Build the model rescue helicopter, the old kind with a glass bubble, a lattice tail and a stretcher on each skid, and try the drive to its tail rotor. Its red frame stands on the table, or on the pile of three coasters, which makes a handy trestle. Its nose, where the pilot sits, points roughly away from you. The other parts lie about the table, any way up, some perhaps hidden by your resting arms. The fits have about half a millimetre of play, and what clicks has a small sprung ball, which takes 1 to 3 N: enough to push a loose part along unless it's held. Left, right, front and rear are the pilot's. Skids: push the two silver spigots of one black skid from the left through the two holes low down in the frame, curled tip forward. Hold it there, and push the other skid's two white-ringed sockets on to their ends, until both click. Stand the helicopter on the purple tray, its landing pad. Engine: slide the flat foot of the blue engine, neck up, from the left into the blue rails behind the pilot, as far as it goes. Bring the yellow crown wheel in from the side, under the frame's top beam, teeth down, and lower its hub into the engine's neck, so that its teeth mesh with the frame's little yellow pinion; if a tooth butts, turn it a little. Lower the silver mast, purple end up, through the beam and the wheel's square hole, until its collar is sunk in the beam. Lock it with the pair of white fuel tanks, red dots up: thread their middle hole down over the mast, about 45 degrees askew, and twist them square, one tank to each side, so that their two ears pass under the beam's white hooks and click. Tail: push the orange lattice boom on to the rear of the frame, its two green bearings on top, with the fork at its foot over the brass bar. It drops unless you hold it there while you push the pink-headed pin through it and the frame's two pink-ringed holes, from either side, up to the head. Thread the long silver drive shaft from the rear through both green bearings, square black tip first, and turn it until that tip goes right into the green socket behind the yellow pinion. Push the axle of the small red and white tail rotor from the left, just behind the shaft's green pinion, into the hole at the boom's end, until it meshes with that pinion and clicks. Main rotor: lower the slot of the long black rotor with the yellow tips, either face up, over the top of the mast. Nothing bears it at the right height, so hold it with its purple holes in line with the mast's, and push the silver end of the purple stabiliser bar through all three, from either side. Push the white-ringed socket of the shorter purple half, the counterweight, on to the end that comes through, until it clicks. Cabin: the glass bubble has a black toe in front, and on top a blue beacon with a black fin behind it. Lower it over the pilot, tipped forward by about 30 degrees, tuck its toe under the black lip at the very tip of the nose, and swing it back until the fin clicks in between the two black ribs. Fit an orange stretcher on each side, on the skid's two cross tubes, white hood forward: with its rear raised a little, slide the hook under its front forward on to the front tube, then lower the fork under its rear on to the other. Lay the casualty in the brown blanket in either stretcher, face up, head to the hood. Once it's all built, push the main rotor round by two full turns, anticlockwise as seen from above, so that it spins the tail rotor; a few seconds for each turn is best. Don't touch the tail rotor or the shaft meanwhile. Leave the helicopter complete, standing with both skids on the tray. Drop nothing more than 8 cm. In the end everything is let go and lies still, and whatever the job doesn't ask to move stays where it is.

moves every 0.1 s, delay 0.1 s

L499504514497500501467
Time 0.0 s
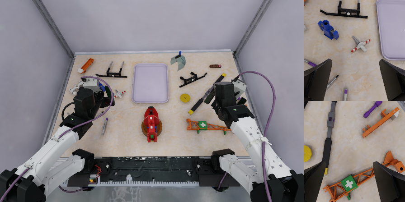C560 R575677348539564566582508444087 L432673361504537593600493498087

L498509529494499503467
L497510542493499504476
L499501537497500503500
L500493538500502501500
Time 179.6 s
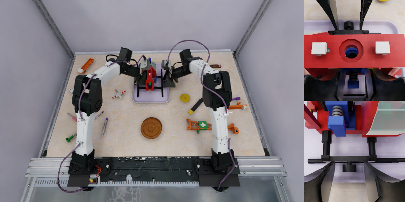C560 R508705399413550500500501600054 L489696396589546500500501400033

R503502500 L491504501499498503500
R503502500 L492504501499498502500
R503502500 L493504501499498502500
R503502500 L494504500
R503502500 L495504499
R503502500 L496504499
R503502500 L496504499
R503502500 L496504499
R503502500 L496503499
R503502500 L497502499
R502502500
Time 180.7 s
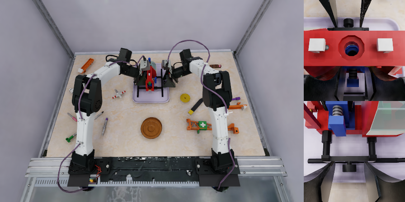C560 R508705399413550499500501600054 L489698396588547501501500400033

R502502499
R501502499
R501501499
R501501499
R501502499
R501501499
hold
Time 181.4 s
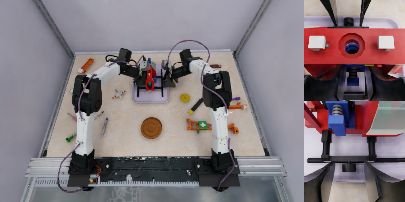C560 R508706399414550500500501600054 L488698396588548501501500400033

hold
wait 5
R503494501
R506488501
R508478502
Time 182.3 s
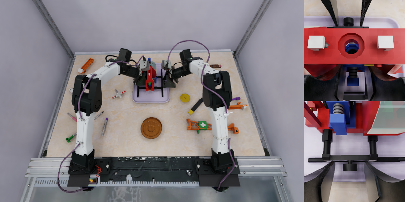C560 R508706399414551499500502600054 L488698396588547501501500400033

R509468503
R510459507503501501500
R512455508504501501500
R512466504504500499500
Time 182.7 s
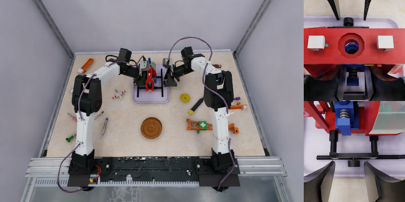C560 R511698398414552499500503600054 L488698396588547501501500400033

R513479500503500497500
R515492494502499494533
R517499491502499492534
R524503485503498488523
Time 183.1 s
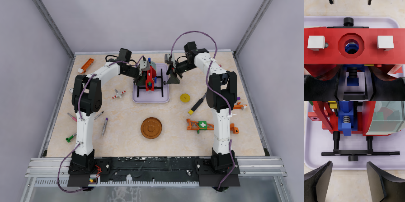C560 R513692397416554500500500600074 L488698396588547501501500400033

R530506480503498484500
R536507475503496480500
R540508473503495478500
R535509478502495481500
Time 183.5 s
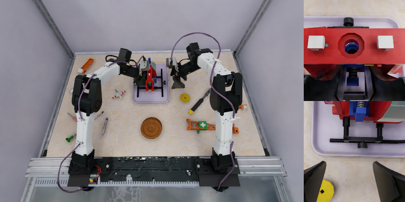C560 R520692391424565500497497600087 L488698396588547501501500400033

R537511476501493480500
R537512476500492480500
R534513477499492482500
R532510478498493485500
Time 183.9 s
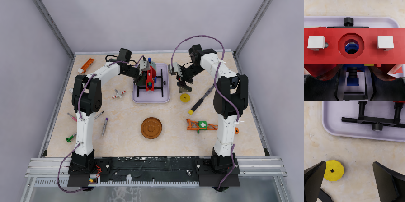C560 R530693382439579496489496599087 L488698396588547501501500400033

R528509481499495488500
R526508482498497490500
R522507485498497492500
R516505492499498494500
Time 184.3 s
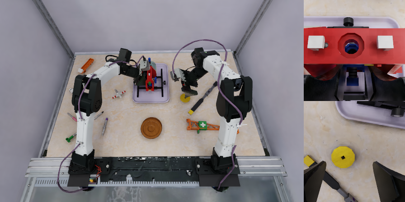C560 R537694377447585494485498599087 L488698396588548501501500400033

R511509495499499496500
R507513496498500497500
R506515497
R504515501
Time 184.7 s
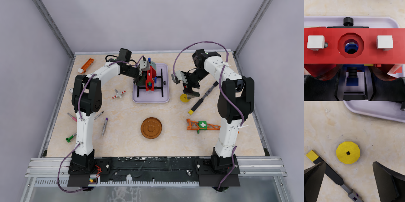C560 R539696375450586492484499599087 L488698396588548501501500400033

R503515502
R503514503
R503511503
R503508504
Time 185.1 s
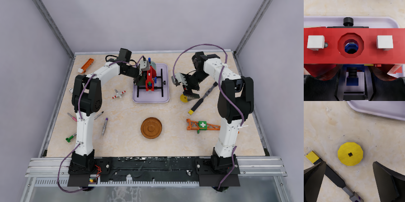C560 R539699374450586492484500599087 L488698396588548501501500400033

R503506504
R503505504
R503505503
R503505503
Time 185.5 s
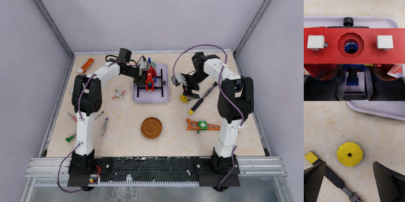C560 R539699374450586492484500599087 L488698396588548501501500400033

R503505503
R502505502
R501505501
R500505500
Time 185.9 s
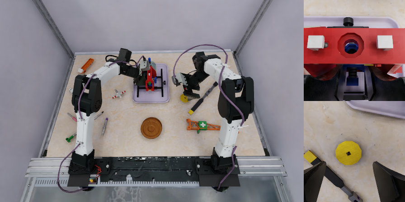C560 R540699375450587493485499599087 L488698396588548501501500400033

R500505500
R500505499
R500504499
R500504499
R500503499
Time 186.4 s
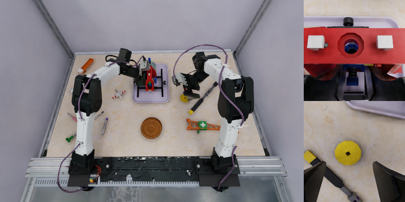C560 R540699375450587493485499599087 L488698396588548501501500400033

hold
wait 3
R499504499
R498509499
R498516498
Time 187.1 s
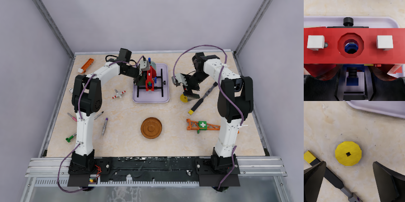C560 R540700375451587493485499599087 L488698396588548501501500400033

R497520498
R497517499
R497512502
R496507503501501500500
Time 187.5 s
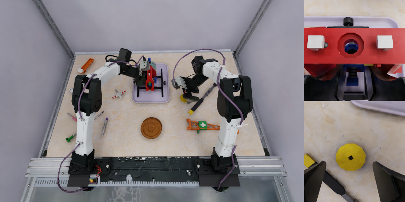C560 R540706374451587492485501599087 L488698396588548501501500400033

R496508502
R496510500
R496510499
R496510499
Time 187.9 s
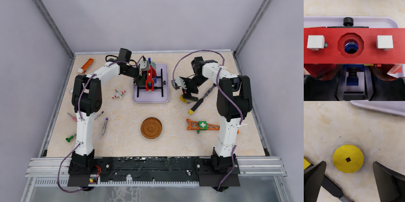C560 R540708375450587493485499599087 L488698396588548501501500400033

R496510499
R496511498
R496509498
R497506499
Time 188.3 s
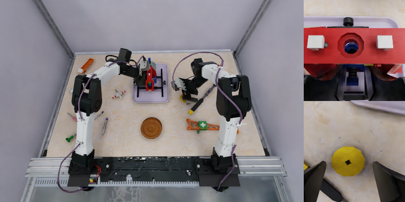C560 R540710375451587493485499599087 L488698396588548501501500400033

R497503500
R497501499
R497501499
R497501498
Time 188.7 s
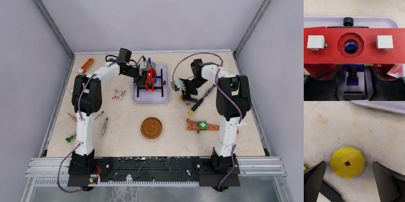C560 R540711375450587493485499599087 L488698396588548501501500400033

R497501498
R497501498
R497501498
R498501499
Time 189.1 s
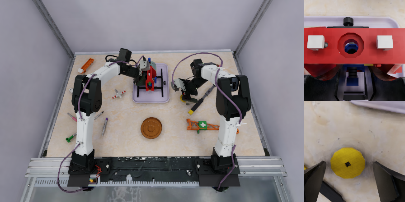C560 R539711375451587493486500599087 L488698396588548501501500400033

hold
hold
hold
R500500500500500500460
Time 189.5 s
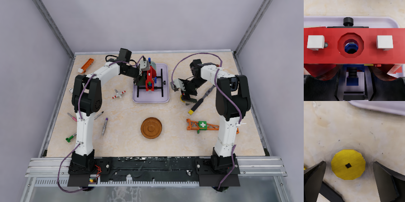C560 R539711375451587493486500599087 L488698396588548501501500400033

R500500500500500500460
R500500500500500500460
R500500500500500500460
R500500500500500500460
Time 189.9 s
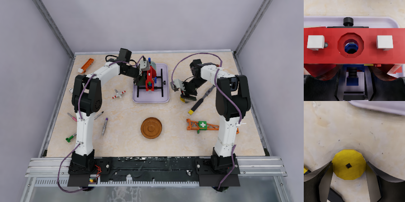C560 R539711375451587493486500599058 L488698396588548501501500400033

R500500500500500500460
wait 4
R500492500 L493498501
R500485500 L486497502
R500473500 L476494502
R500461500 L469492502
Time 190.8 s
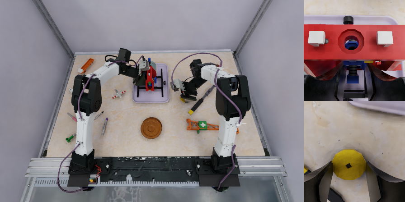C560 R539711374451587492486501599058 L486698396588548501501499400033

R499456503 L466490501
R498457505505501501490 L467487500
R498460503505502501490 L476482497502501498500
R497461502506502501490 L484478495502499497500
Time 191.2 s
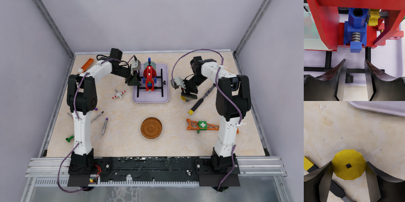C560 R539706374451587491486503599058 L474699396586551502505496400033

R495458503507503501490 L490475491501495496500
R494455505509503502490 L491478486499492496500
R491447507511504502490 L488479486496485496500
R489441508513505503490 L485478489495480495500
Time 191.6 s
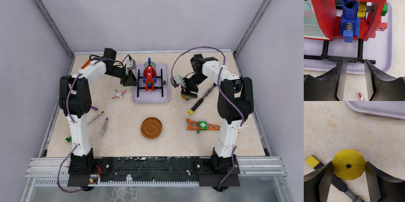C560 R538700373451587494489500599058 L469693391586550506510494401033

R483437509514506504490 L485479494495478495500
R479435510516506505490 L487479499496478495500
R477437511516506505490 L491482504497480495500
R473440513517506507490 L492486504496481494500
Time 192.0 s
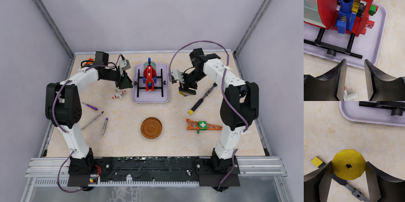C560 R533688373449586503492492599058 L464687385585549519529487405033

R469442515518507508490 L493487503496482493500
R466443517519507509490 L493486503496482493500
R475451516516506508490 L496488506499487494500
R471453518517506510490 L497486506500487493500
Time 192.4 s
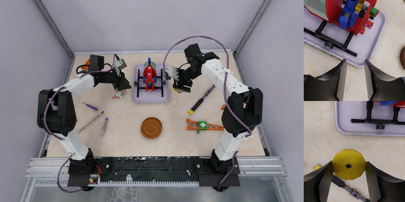C560 R524679373446583512497483599058 L462684382583546530543479412033

R468455519518506512490 L498487506499486492500
R460452520520506514490 L496487502497484491500
R453454518521506518490 L498482503498483489500
R452459518520507520490 L501478504498483487500
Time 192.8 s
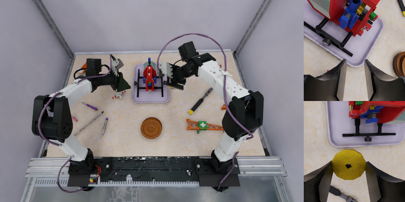C560 R515673376440577522502474597058 L461682380582543538552471420033

R459465518518507519490 L502480505499485488500
R459467521519508522490 L504479506498484485500
R458467522520508525490 L506478505497483483500
R459470521520508525490 L509476504496483479500
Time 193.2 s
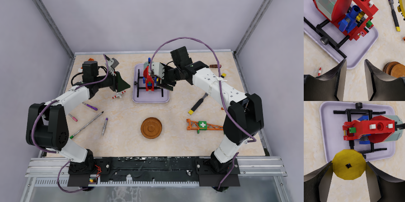C560 R502673377432566531510467594058 L461678378580536548560461430033

R460468522519506524490 L511471506497483477500
R471462522518505519490 L516468508498485474500
R482460521516504515490 L520467508498487473500
R491464518513503510490 L522466508498490471500
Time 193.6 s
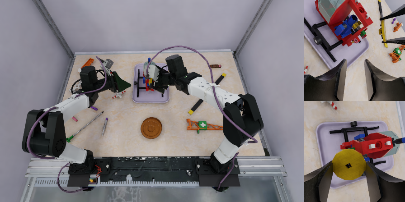C560 R493673378424553539520462590058 L463673377577526558561444444033

R495471513510502507490 L523465509499492471500
R497475510508502506490 L518470509501494477500
R497476509508502505490 L517476509502497484500
R497477508507501505490 L516484509502499490500
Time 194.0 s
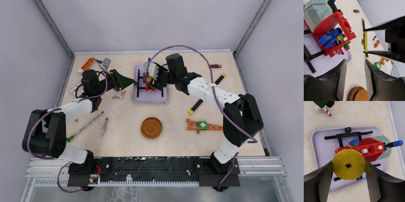C560 R492671380423548542522459589058 L468665377577510563550429451033

R498481506506501504490 L516490508502500493500
R499484504505500503490 L516491508502501495500
R500487502504500502490 L515490509503501495500
R501491501 L514488510504501496500
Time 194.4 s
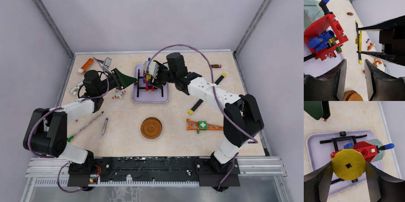C560 R491667382422544544525456586058 L471663376578507562545425452033

R501497500 L514487511504501496500
L514487511504501496500
R501503500 L512488511504500497500
R501503500 L509491510504500498500
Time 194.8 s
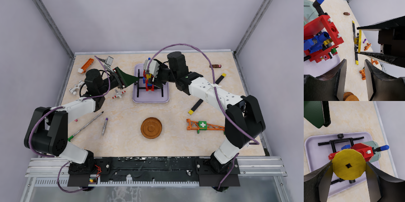C560 R491665382421542545525455585058 L474662377579505561542423452033

R501503500 L507493510505499498500
R500503500 L506494510504499498500
R500503499 L506495510504499498500
R500503499 L506495509504499498500
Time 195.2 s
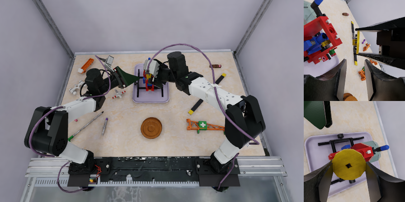C560 R491665382421542545525455585058 L475661377579505561541423452033

R500503500 L505495508504499499500
R500503500 L503494505504500499500
R500503500 L501494503503500499500
R500503500 L500496502
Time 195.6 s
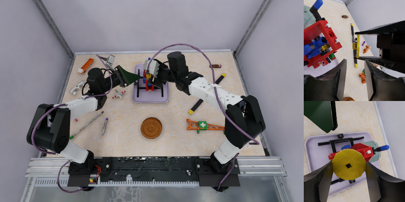C560 R491665382421542545525455585058 L476660379579502561541424449033

R500503500
R500502500
R500503500 L500502500
R500502500 L500502500
hold
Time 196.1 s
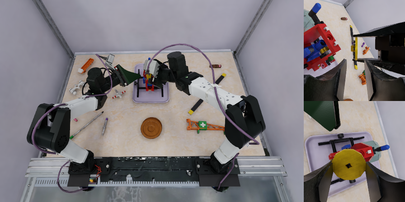C560 R491665382421542545525455586058 L476659379579501561541424449033

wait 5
L505502500
L509503502
L515504503500500501500
L517505504
L515504504
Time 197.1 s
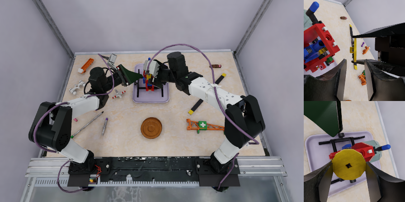C560 R491666382422543545525455586058 L479660380580501560540424449033

L510502504
L506501504
L505500504
L507500504
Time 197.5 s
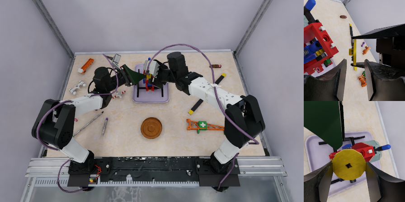C560 R491666382422543545525455586058 L482661381580502560541424450033

L508500504
L509500504
L508499504
L505499503
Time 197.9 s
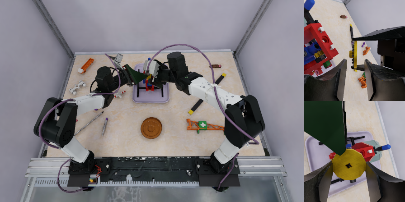C560 R491666382422543545525455586058 L485663382580503560541424450033

L503497502503500500500
L501496501503500500500
L501496501503500499500
L501496500503500500500
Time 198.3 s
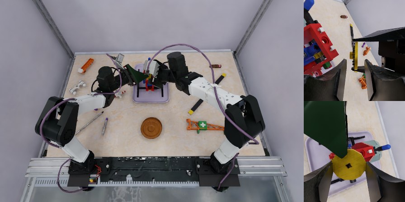C560 R491666382422543545525455586058 L485663382580503560541424450033

L500497500503500500500
L500497500
L500497500
L500498500
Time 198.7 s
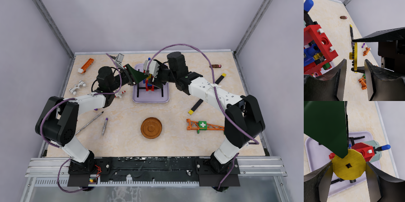C560 R491665382422543545525455586058 L485662382580502560541424449033

hold
hold
hold
hold
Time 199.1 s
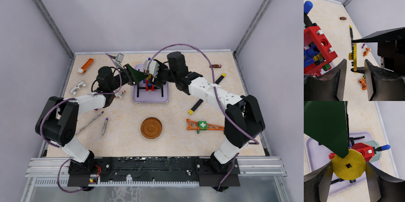C560 R491665382422543545525455586058 L485662382580502560541425448033

L500500499500500500468
L500500499500500500468
L500500499500500500480
hold
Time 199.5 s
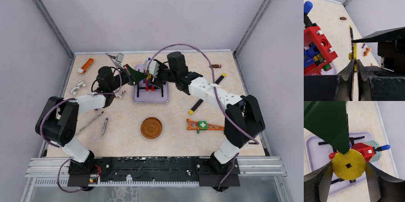C560 R491665382422543545525455586058 L485662382580501560541425448005

hold
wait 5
R500500499499500500521
R500500499499500500521
R500500500500500500520
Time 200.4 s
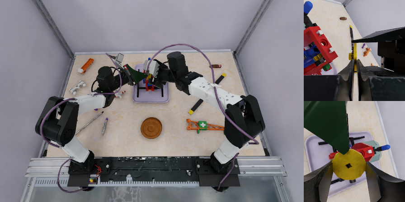C560 R491665382422543545525455586067 L485662382580501560541425448005

R500502499
R501503499
R501503499
R501503499
R503500497
R507497495
R512491490
R515484484
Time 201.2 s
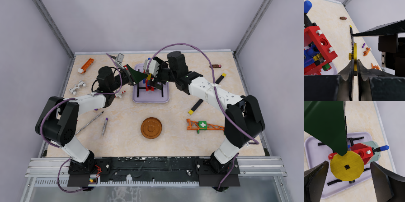C560 R491665382422543545525455586077 L486662382580502560541425448005

R520476480
R523473478
R519484482
R513497486497500498500
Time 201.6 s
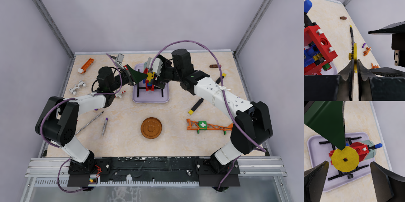C560 R495656378421540546525453585077 L486662382580502560541425448005

R508508491496500498500
R506512493496500498500
R506509495497500498500
R505508495
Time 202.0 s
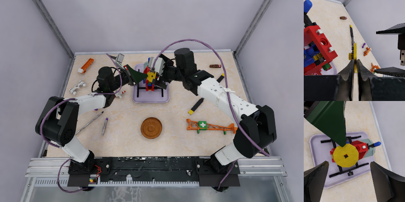C560 R496655377421541546525454585077 L486662382580502560541425448005

R505507496
R504505497
R503501498
R501498499
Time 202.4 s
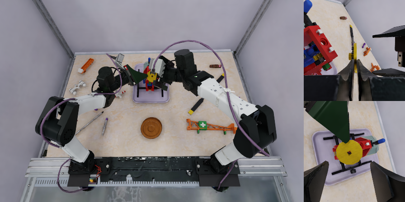C560 R497658376422544544524456587077 L486662382580502560541425448005

R500495499
R500496500
R499498500
hold
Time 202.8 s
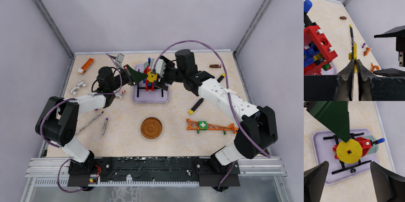C560 R497657375422543545524456586077 L486662382580502560541425448005

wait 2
R507512506503501498500 L496498503495501496496
R516523512505503496500 L491496506490503493496
R521530515506504495500 L489495507488504491496
R524530520508504494500 L483496513485505489496
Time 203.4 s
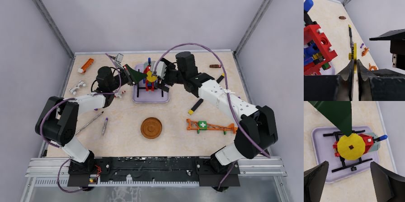C560 R500662376423545545524455586077 L484662382580502560538421452005

R523526524511504494500 L482497517482506487496
R518521522510504494500 L486500515484507489496
R518524522509504494500 L482508518481507488496
R517526522507505495500 L478512519479508487496
